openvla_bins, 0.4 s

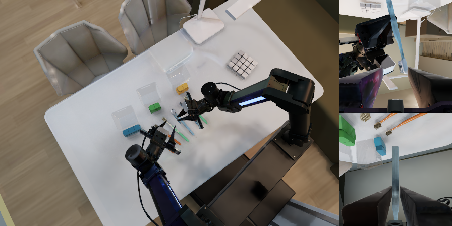R 44 21 846, -85 43 32, 31 88 -36, 11. L 1 49 747, 48 -76 43, -87 -48 12, 36. Camera 1032, 0 -21 -98

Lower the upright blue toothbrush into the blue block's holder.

123 129 124 134 99 116 0 128 124 128 130 128 130 108
